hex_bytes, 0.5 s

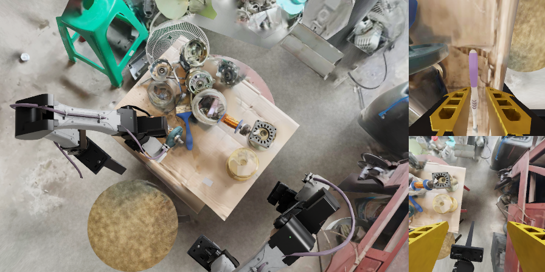R 252 1015 41, 26 89 37, 85 -3 -53, 94. L -191 1280 244, 11 99 -8, -64 1 -77, 22. Camera 1304, 0 98 21, 100 0 0

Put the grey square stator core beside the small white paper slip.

85B7098E58A67B556E0008AB71853686795578FC3F
